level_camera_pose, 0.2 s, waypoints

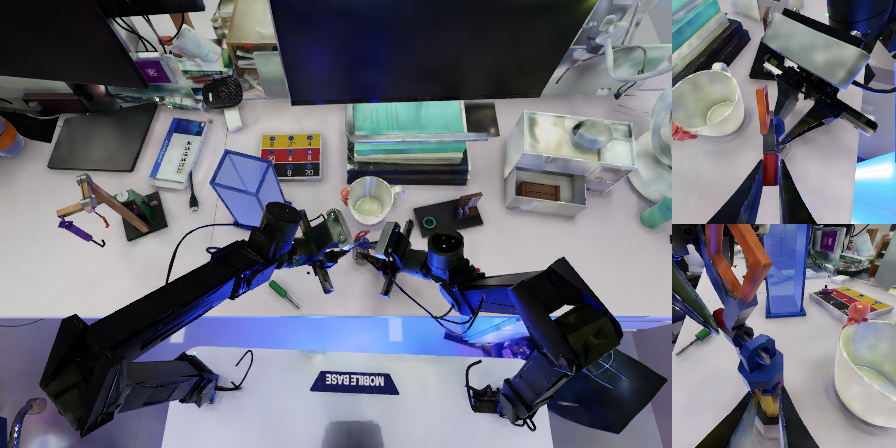R 31 807 276, -89 29 36, 38 0 93, 17. L -14 753 261, 74 62 27, 34 0 -94, 13. Camera 866, -4 92 38, 100 4 0
R508702319411529536538500593017 L496688315574562527534500406013

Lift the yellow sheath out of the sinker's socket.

R509705319410526534536502593000 L497687315574561526533500406000
